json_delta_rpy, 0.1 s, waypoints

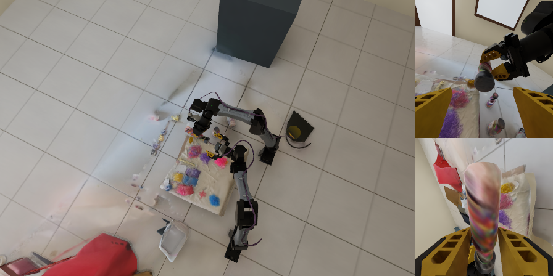R 460 -166 177, 12 68 -72, -21 -70 -69, 39. L 363 -142 188, 98 -11 -13, -7 -95 29, 93. Camera 292 104 1285, 10 -24 -97, -92 -40 1

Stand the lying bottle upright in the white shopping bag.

{"right": {"position": {"x": -0.3, "y": -0.4, "z": -2.4}, "rotation": {"roll": -0.3, "pitch": 0.6, "yaw": 0.3}, "grip": 0.00}, "left": {"position": {"x": 14.6, "y": -2.7, "z": -1.8}, "rotation": {"roll": 0.6, "pitch": 0.6, "yaw": -1.2}}}
